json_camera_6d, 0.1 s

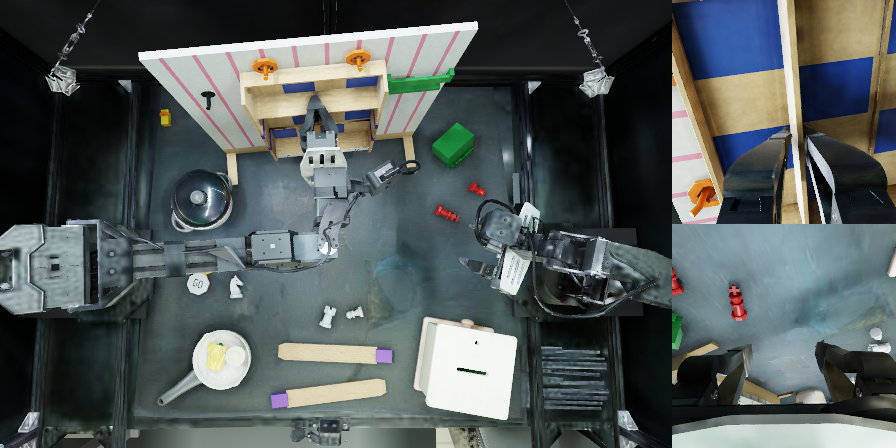R 254 37 726, -55 -6 83, -37 91 -18, 59. L -30 -179 589, -3 -97 23, -3 23 97, 4. Camera 855, 1 -11 -99
{"right": {"position": [0.254, 0.037, 0.726], "rotation": [0.747, 0.407, 0.526, -0.369, 0.912, -0.182], "gripper": 0.059}, "left": {"position": [-0.030, -0.179, 0.589], "rotation": [0.999, -0.025, 0.032, -0.026, 0.230, 0.973], "gripper": 0.004}}

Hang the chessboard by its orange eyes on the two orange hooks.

{"right": {"position": [0.254, 0.037, 0.726], "rotation": [0.746, 0.407, 0.527, -0.369, 0.911, -0.182], "gripper": 0.059}, "left": {"position": [-0.030, -0.179, 0.596], "rotation": [0.998, -0.027, 0.050, -0.042, 0.234, 0.971], "gripper": 0.000}}
